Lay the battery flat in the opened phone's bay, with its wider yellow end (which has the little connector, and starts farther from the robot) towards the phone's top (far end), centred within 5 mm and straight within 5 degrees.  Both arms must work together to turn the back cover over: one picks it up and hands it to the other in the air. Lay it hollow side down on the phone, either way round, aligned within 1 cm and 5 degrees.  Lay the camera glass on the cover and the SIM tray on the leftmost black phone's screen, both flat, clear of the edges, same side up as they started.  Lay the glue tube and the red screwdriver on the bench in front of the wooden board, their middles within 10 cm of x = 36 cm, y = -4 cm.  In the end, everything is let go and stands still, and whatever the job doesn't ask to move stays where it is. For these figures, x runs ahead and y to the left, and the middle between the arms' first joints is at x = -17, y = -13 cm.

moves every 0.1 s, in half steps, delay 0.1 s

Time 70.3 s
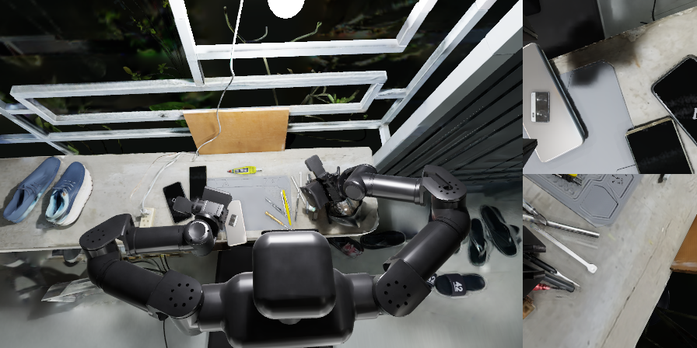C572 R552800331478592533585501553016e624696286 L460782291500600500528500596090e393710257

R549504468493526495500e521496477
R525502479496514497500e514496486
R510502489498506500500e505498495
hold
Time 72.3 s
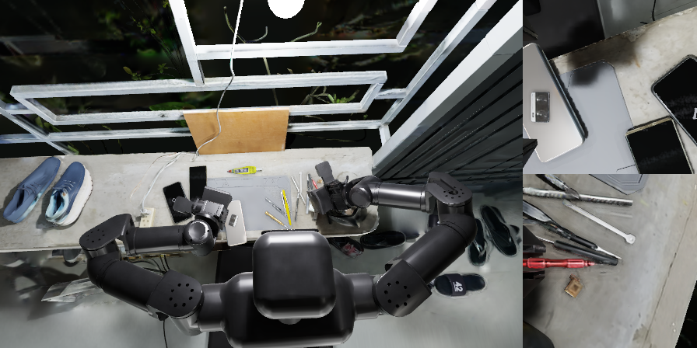C572 R560805325486594531592500540016e627696283 L460782291500600500528500596090e393710257

R502510502
R502510500
R502510500
R500500500
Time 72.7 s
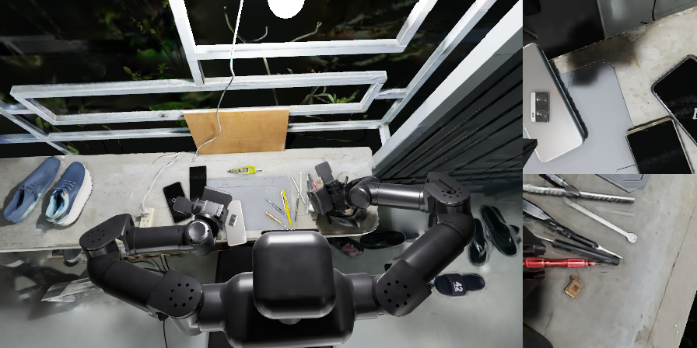C572 R560806326486594532592501540016e627697283 L460782291500600500528500596090e393710257

R500500500
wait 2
R500500500500500500495
R500498500500500500495
R500498500500500500485
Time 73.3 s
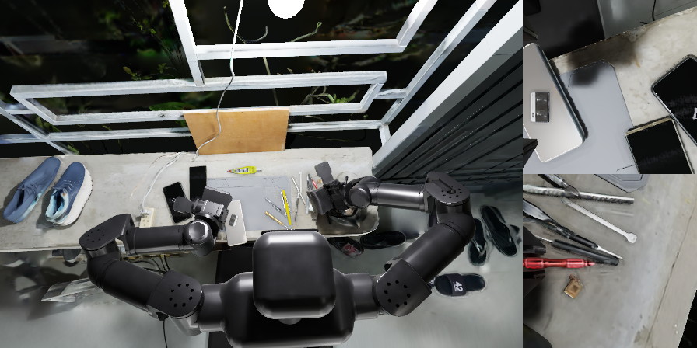C572 R560806325486594532592500540013e627697283 L460782291500600500528500596090e393710257

R500498500500500500487
R500498500500500500490
R500500500500500500490
R500500502500500500490
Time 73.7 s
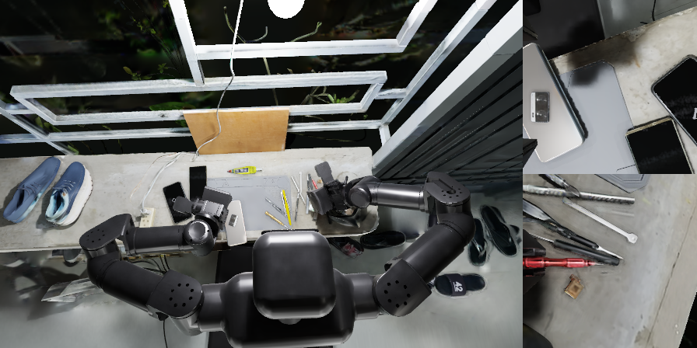C572 R560806325486594531592500540011e627696283 L460782291500600500528500596090e393710257

R500484502
R500468502
R497430504
R497400504
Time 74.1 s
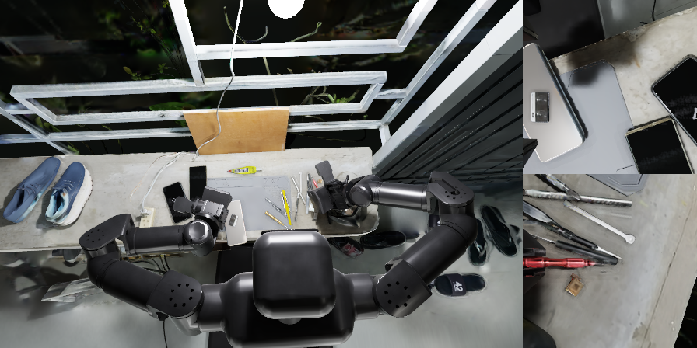C572 R560800324487594530592500540011e629694282 L460782291500600500528500596090e393710257

R497428508
R497470510
hold
hold
